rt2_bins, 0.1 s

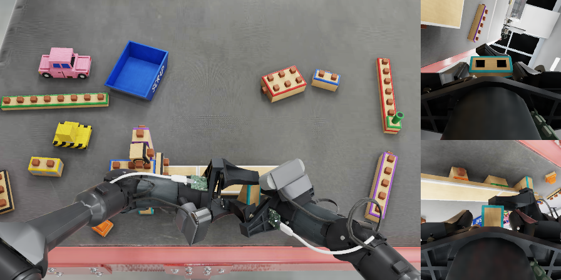R 240 -114 136, 53 55 -65, -51 82 27, 55. L 246 -102 150, 3 -98 -18, 26 -17 95, 63. Camera -6 -4 840, 46 -5 -88, -4 -100 3

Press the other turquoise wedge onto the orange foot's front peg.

0 128 129 128 128 128 129 215 128 128 128 128 128 128 190
